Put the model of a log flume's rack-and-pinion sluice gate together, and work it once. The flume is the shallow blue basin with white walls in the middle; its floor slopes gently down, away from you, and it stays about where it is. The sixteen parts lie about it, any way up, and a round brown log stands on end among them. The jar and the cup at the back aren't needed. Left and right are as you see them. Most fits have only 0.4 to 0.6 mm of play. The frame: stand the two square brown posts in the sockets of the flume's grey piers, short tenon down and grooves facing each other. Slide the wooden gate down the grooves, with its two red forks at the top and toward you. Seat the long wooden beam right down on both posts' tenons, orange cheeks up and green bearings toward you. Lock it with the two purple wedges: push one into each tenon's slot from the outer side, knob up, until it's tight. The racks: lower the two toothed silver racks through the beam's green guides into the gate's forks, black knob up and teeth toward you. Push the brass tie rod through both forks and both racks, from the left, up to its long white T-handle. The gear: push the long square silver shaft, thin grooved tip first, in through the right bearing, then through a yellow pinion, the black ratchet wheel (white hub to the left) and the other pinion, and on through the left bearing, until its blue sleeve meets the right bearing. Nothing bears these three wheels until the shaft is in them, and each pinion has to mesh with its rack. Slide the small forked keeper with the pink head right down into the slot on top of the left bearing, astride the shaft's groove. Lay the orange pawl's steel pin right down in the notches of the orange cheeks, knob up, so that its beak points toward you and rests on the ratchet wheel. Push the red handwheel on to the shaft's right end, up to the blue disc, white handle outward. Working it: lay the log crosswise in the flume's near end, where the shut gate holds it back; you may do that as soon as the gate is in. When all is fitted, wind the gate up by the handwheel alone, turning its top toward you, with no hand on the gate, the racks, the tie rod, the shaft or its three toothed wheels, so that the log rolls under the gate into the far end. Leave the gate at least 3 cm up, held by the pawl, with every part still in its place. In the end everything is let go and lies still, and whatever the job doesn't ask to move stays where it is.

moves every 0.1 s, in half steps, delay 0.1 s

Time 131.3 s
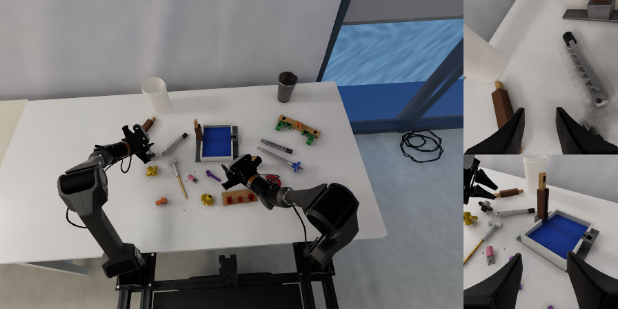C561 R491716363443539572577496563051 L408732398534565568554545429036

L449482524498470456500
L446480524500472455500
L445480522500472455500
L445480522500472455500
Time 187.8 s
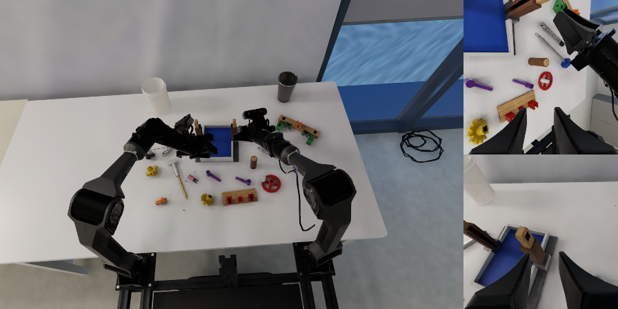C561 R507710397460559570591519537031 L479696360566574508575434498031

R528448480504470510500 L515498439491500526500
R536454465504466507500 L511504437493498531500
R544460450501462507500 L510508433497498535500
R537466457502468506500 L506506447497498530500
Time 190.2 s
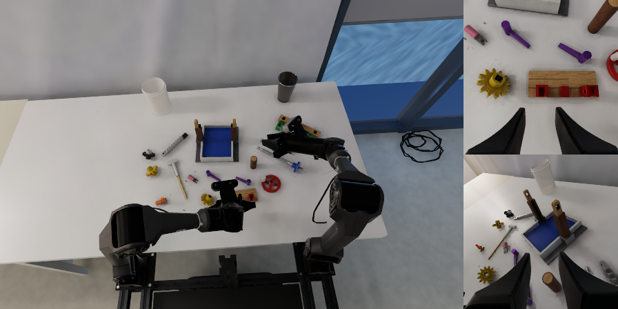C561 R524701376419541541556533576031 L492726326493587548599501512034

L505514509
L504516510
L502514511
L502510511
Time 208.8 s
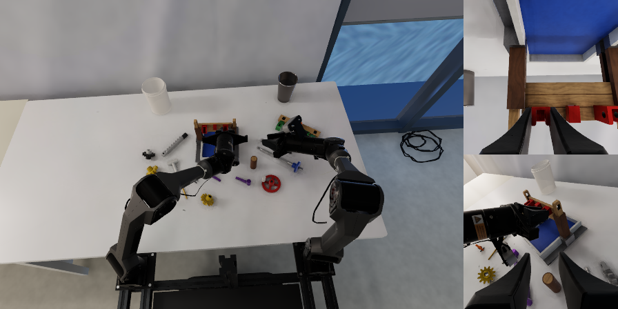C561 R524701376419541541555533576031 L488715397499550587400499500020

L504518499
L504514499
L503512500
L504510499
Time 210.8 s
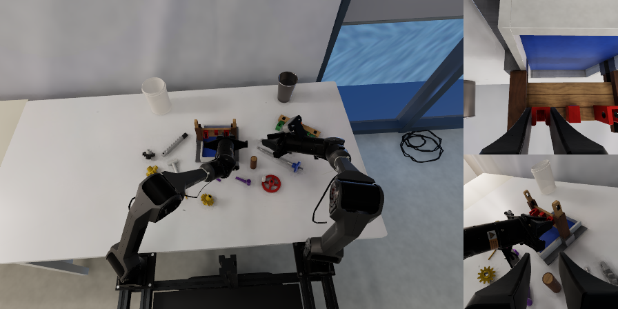C561 R524701376419541541555533576031 L489724396501550587400499501020

L499516501
L499514501
L499514501
L499514501
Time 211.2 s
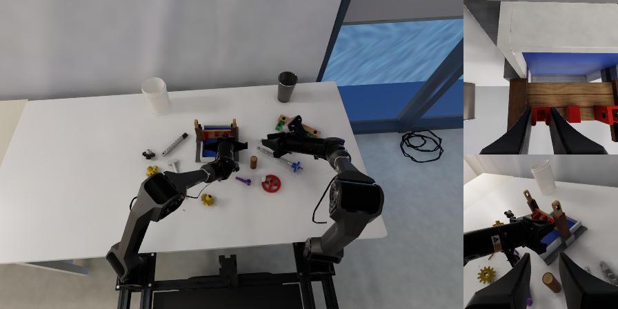C561 R524701376419541541555533576031 L489726396501550587400500501020

L499516501
L500516500
L500512500
L499508501
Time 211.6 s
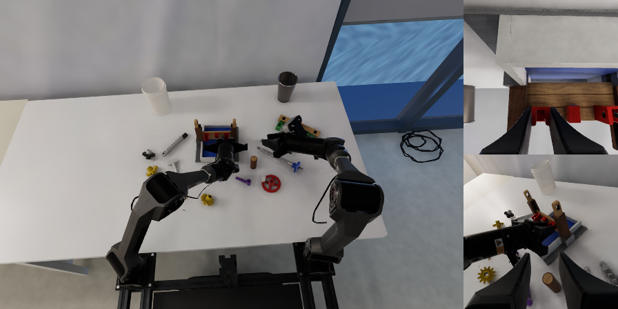C561 R524701376419541541555533576031 L489729396501550587400500501020

L499502501
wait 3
L499506501
L499512501
L499512501
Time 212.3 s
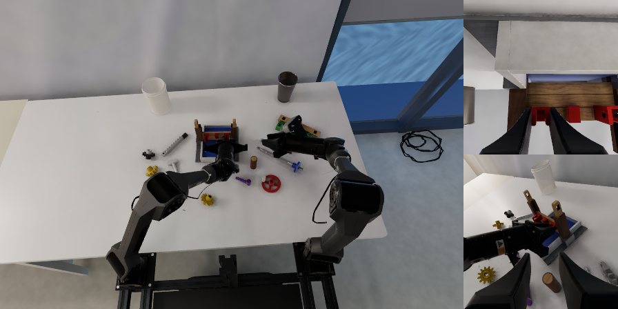C561 R524701376419541541555533576031 L489730396501550587400499501020

L500512500
L500514497
L500512497
L499508499
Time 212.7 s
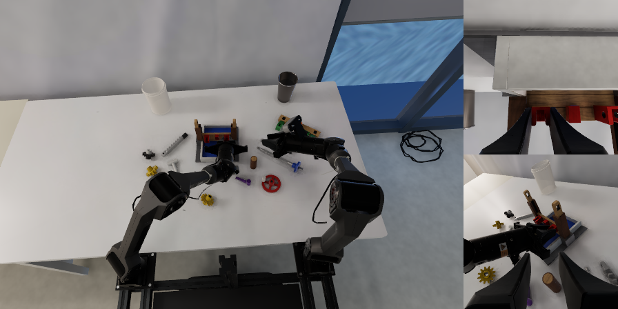C561 R524701376419541541555533576031 L489732396501550587400499502020

L499508499
L499506499
L499506499
L499506499
L499508499
L499506499
L499506499
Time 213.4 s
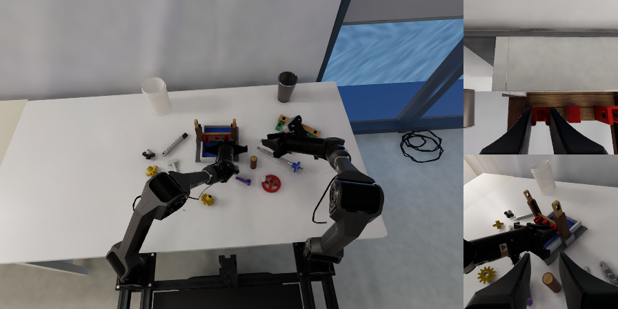C561 R524701376419541541555533576031 L489732396501549587400499502020

L499506499
L499506499
L499504499
L499504499
L499504499
L499504499
L499504499
L499504499
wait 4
L500502500497500500514
L500502500497500500510
L500502500499502501507
L501490501
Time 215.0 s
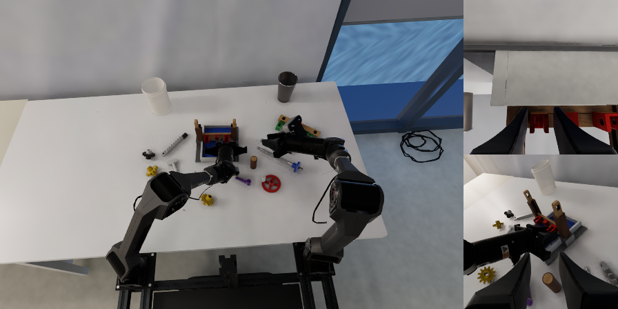C561 R524701376419541541555533576031 L488735396500552586400499500030

L504482504
L505482506
L505470490504502499500
L504460475506500498500
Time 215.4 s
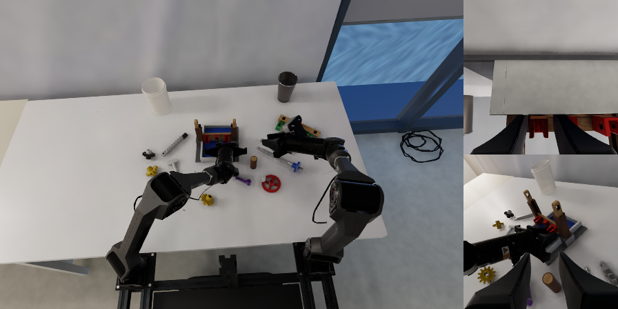C561 R524701376419541541555533576031 L488735395500551586400499501029

L502456463
L500460457
L502454445501500501500
L504450435497500503500
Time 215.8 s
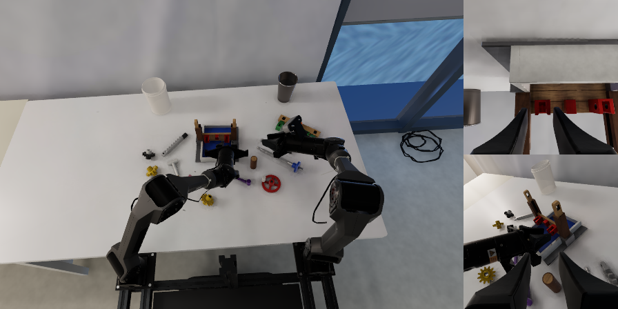C561 R524701376419541541555533576031 L490729390502550586400499503029

L526462424487510506505
L543478419478518509505
L557494417474526507509
L567504416471532507507
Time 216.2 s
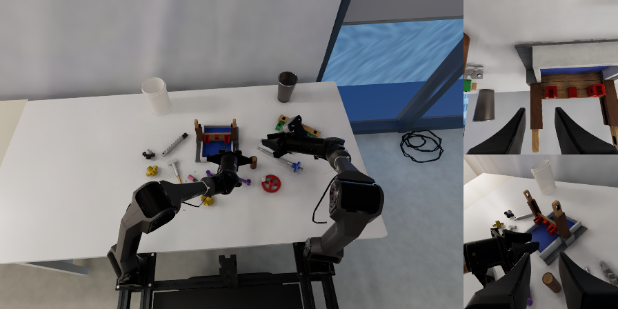C561 R524701376419541541555533576031 L494724378506556582401496510035

L576506419474536504500
L581504423477538501500
L578512452482532498500
L572522482488526495500
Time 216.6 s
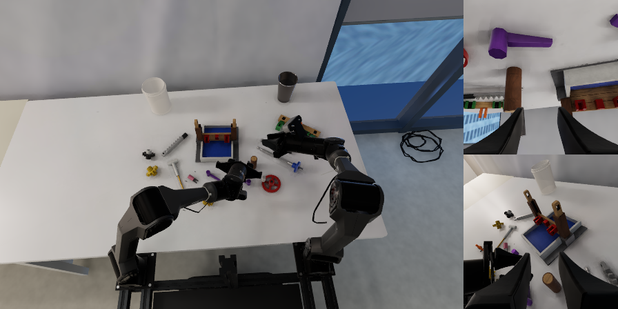C561 R524701376419541541555533576031 L505726365518568571405495529040

L551524506493516495500
L530532516496508498500
L512522516
L506510513
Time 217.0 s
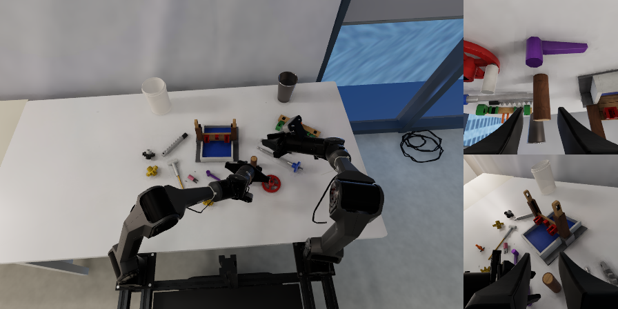C561 R524701376419541541555533576031 L513730364526571566408498539040

L504502507
L504500504
L504502504
L504502504
L503502503
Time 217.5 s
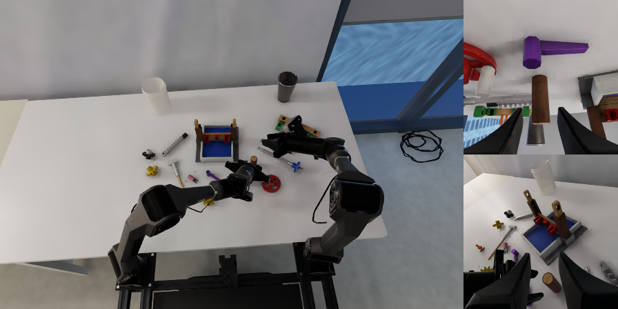C561 R524701376419541541555533576031 L513730365526571566408498538040

hold
hold
hold
R501480499497500497500 L492486512498498489500
R502460496496500496500 L483474523496496477500
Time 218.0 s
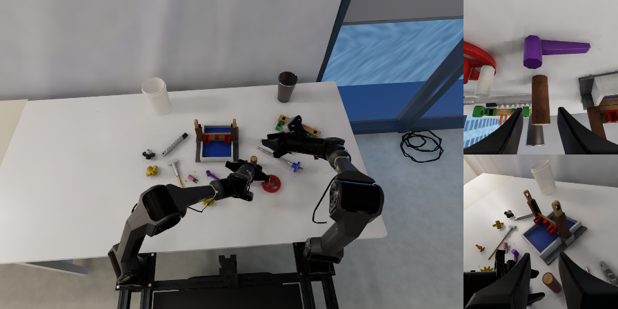C561 R524700376419541541555533577031 L513731366526571566408499538040

R514496485480506483500 L465452533492494461500
R524540473466510471500 L454434538490492450500
R542580468457516461500 L444422531486492443514
R553594472459522454500 L441418523482494441514
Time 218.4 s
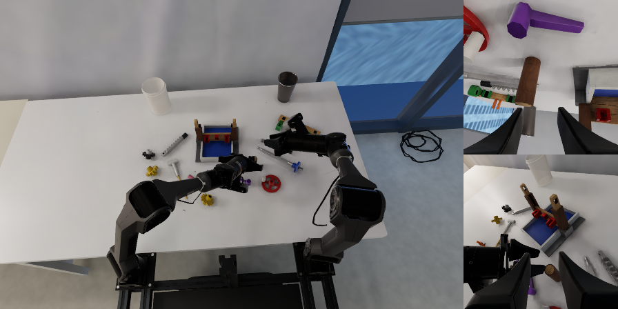C561 R527701374424552538561536571031 L508724372537567564408519533043

R567594476463526450500 L435420505479496441522
R575590476468528449500 L432420493477498441515
R586582482476532446504 L429424472474498440522
R593574487482534444500 L427428457469502442515
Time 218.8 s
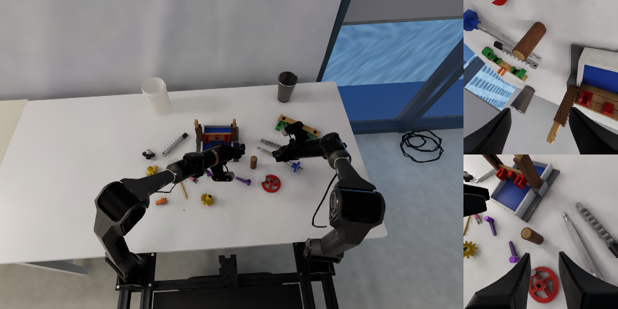C561 R537716369445577533578532554032 L496712375556558559419552526071

R599558497492534443505 L429432438466504444509
R606546508502536442500 L432436427462506445500
R603526523516532446500 L437442408459508448500
R598510536526530448500 L442448396458510449500
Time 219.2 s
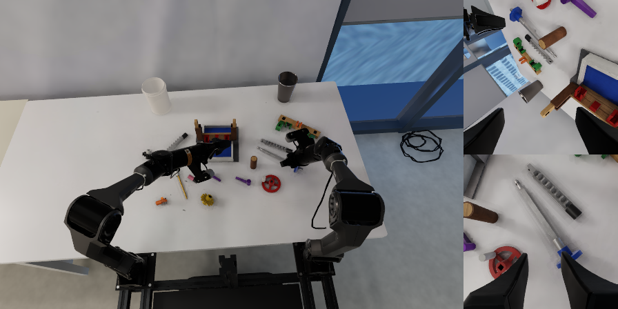C561 R552726368477591534592509537037 L484700367572547550439578515083

R578488551540522454500 L465462397457510455500
R556472563549514462500 L486472406458510459500
R512458567555500478505 L512492441472508474500
R473452566557488489505 L531506472484504488500
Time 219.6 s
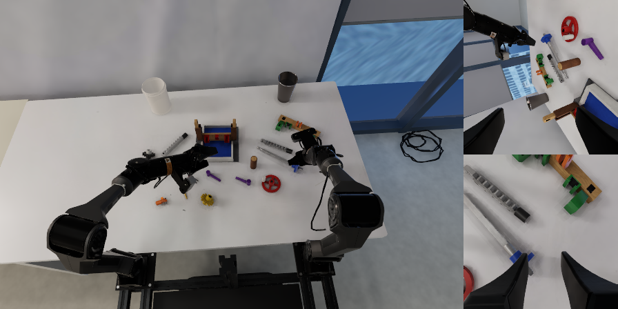C561 R565726375506586550595480524038 L478694354585538538460592499083

R425454551551472506500 L525508492492500494500
R390460536544462520500 L514508498495498497500
R375476510530456524500 L504508499
R397488495516464524500 L501508499
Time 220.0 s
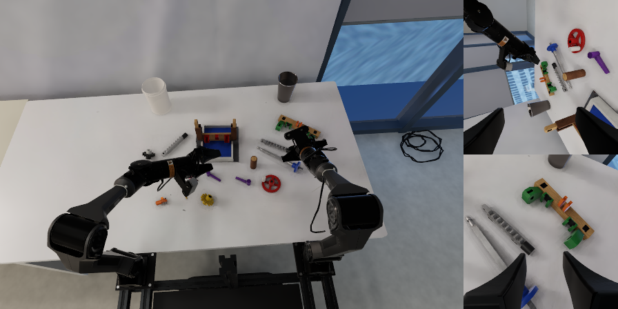C561 R553721383495570571592475532041 L481694352587535535464593496083

R388500476505458527500 L500508497
R377516449491452529500 L500508497
R360530424481446533500 L500508497
R369548416470452529500 L500508497
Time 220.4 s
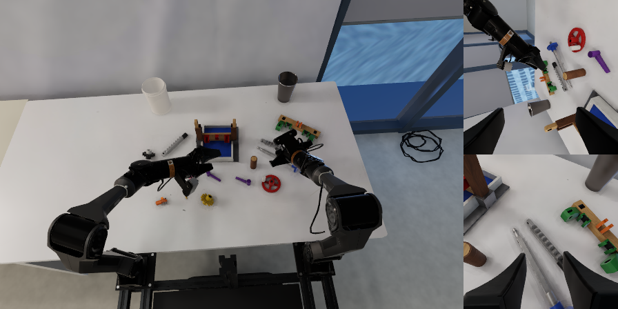C561 R536722378470568567585487551041 L481694352587535536464593496083

R381560421467456524500 L500506497
R416558451475472514500
R443550478484484506500
R469528493493492504500
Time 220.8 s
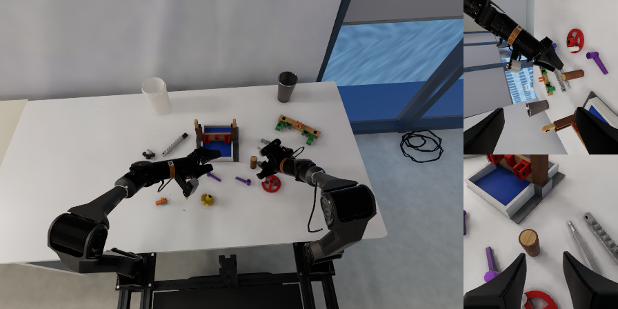C561 R523730370454572552576502564041 L481695351586536536464593495083

R480512499497494503500
R486502499
R487500498
R489500497
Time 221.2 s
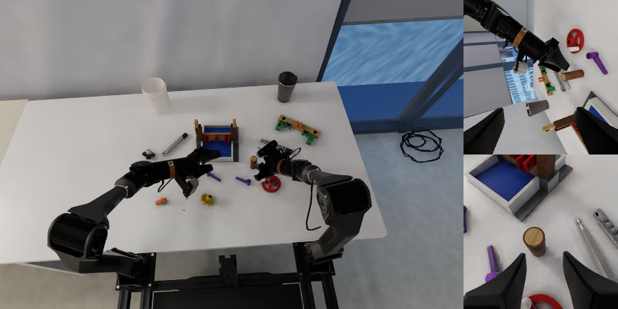C561 R521732370454573550576503565041 L481695351586536536464593495083

R489500497
R489500497
R490498495
R495500497
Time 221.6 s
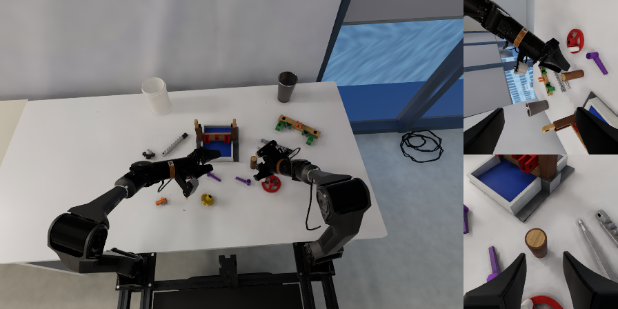C561 R520732370453573550575504566041 L481695351586536536464593495083

hold
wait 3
R497504500
R494510502
R490514504504500499500
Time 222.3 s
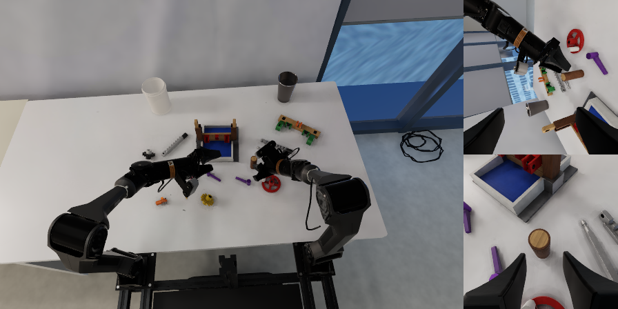C561 R519733369452573548574504567041 L481695351586536536464593495083

R490512506
R490512509
R491516508504502499500
R488520513
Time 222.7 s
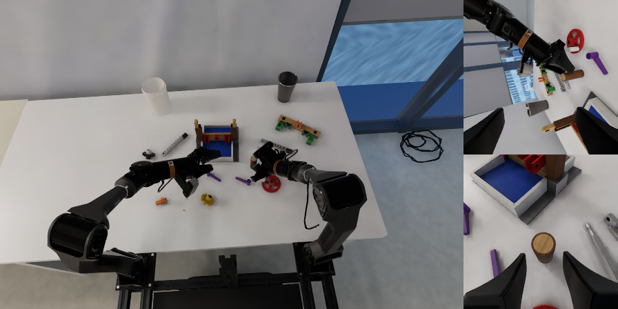C561 R517735370451572550574503568041 L481695351586536536464593495083

R483524520
R485524522
R485520522
R491510514
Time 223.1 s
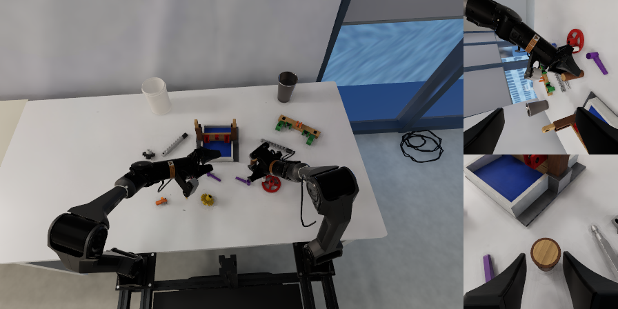C561 R515739372452572550574502568041 L481695351586536536464593495083

R494502508
R498498504
R498498504
hold
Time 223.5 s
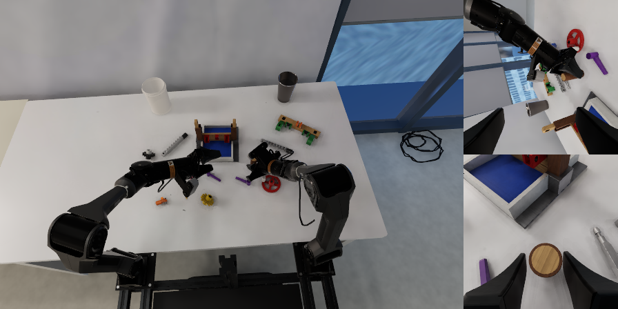C561 R514740373452572550574501568041 L481695351586536536464593495083

R500498503
R499498501501502501460
R500498500501502501460
R500500500500500500473
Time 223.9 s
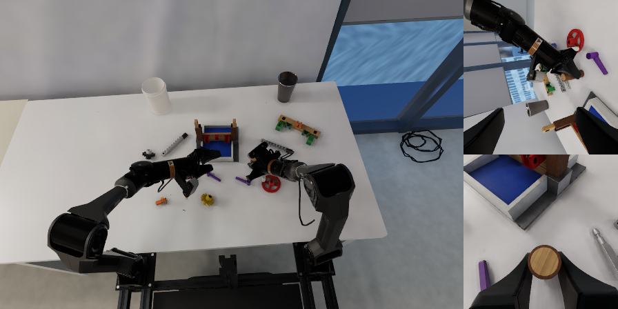C561 R514740374452571551574501567026 L481695351586536536464593495083

R500500497499500501476
R500500497499500501476
R501500499500500500476
R501488499
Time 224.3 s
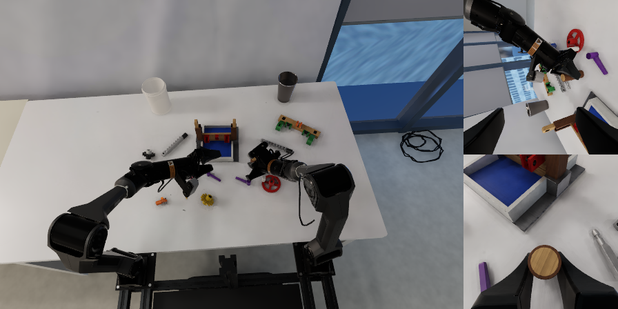C561 R514740374452571552575502567025 L481695351586536536464593495083

R503476497
R503464497
R504458502
R505458503
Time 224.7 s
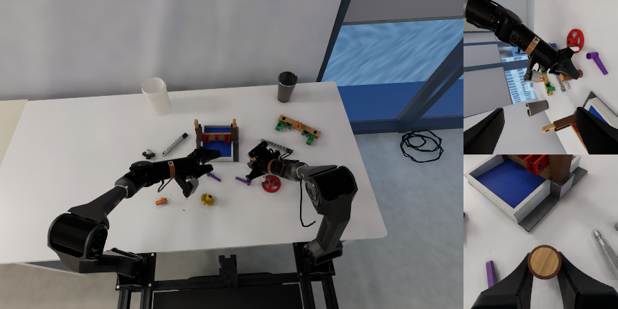C561 R513737373451571550574503568025 L481695351586536536464593495083

R507460505
R508466506
R508470509
R508478509
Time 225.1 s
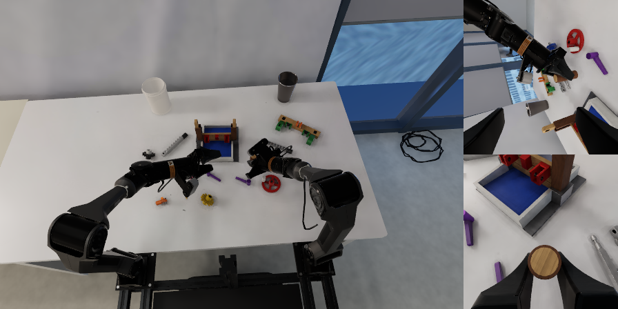C561 R513732372450571550573504568025 L481695351586536536464593495083

R509484510
R511488509
R509488510
R509488510503504497490
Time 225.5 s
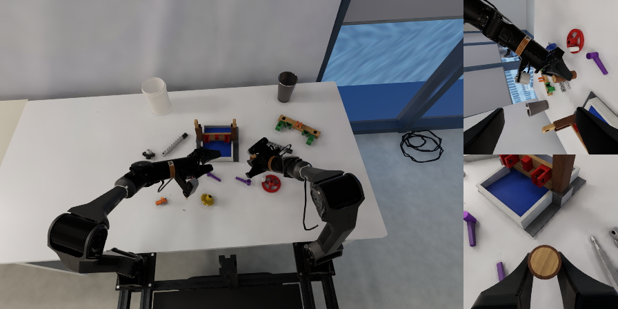C561 R513732372450571549573504568025 L481695351586536536464593495083

R509488510
R508490509
R505494506
R503498503
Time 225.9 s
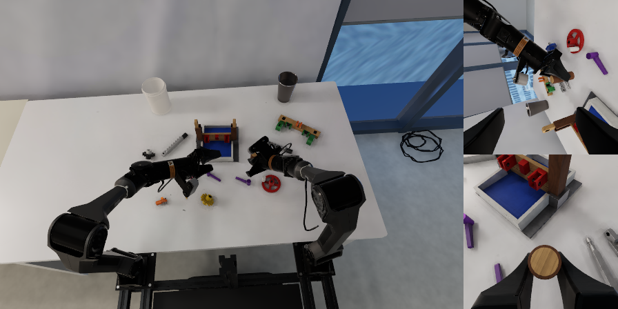C561 R514730374452571551574502567025 L481695351586536536464593495083

hold
hold
hold
R500480500501500501490 L519506510
R500460500504500504490 L537512518
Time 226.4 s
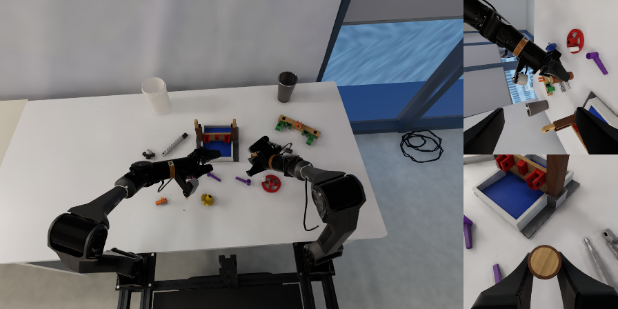C561 R514730374452571551574502567025 L482695351586536535464593494083

R479428479502496520490 L561520529
R457408458498492534490 L574522536
R434404435493486549490 L563516532
R424412423488480556490 L547508525
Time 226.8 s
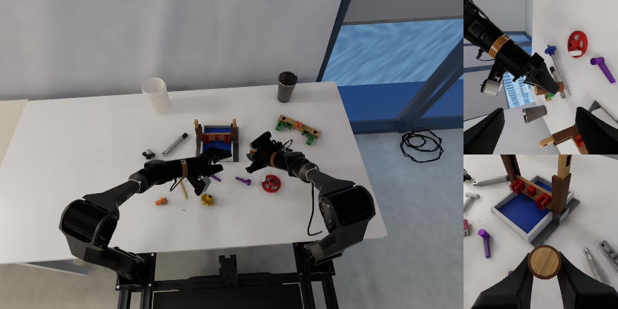C561 R511717371444564552573508568025 L491700354586537534463593493083

R437438433489480545490 L523498517
R454454448489486536490 L511494512
R475476469493492522490 L504492507
R487490482495498512490 L504490507
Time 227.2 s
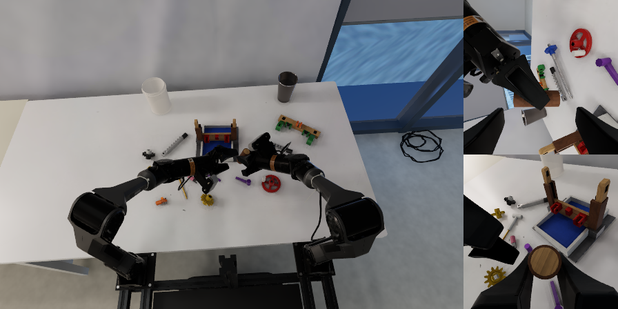C561 R501706362426551544562527574025 L495702356586537535463593492083

R494498490495500507490 L504490504
R496502493 L502490506
R495502491 L502492506
R496502493 L503494503
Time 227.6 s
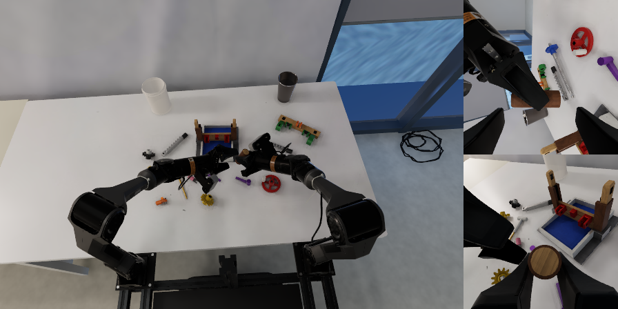C561 R501706362425550544562528573025 L495701357586536535463593494083

R495502494
R496500496
R496500496
hold
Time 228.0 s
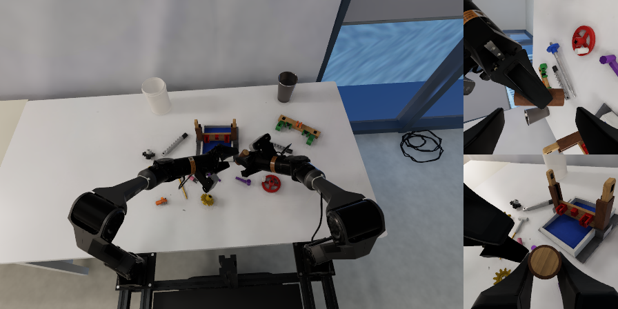C561 R501706361425549543562530573025 L495700357586536536463593495083

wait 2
L510504505500502500500
L522508510499504501500
L518506508
L519506507
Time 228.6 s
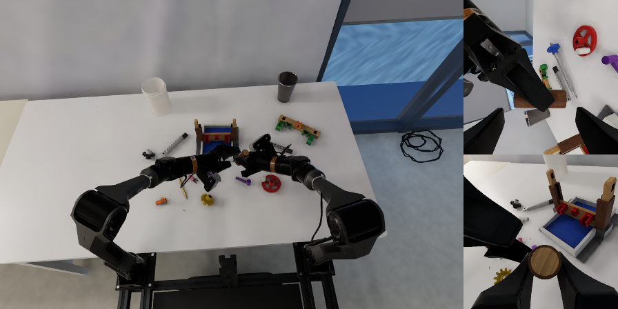C561 R501706361425549543562530573025 L497701358587536535463593495083

L518508505
L518510505
L517510507
L510506505
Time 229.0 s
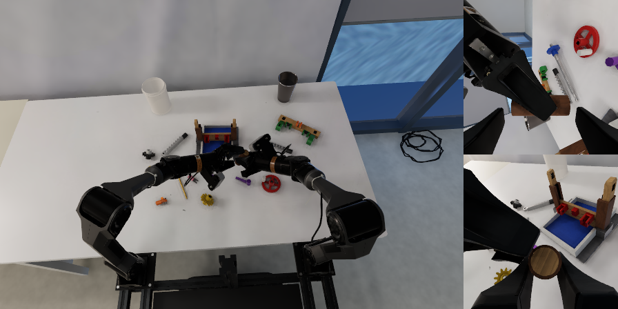C561 R501706361425549543562530573025 L500702359587537534463593495083

L511504506
L512504505
L514504506
L510502505
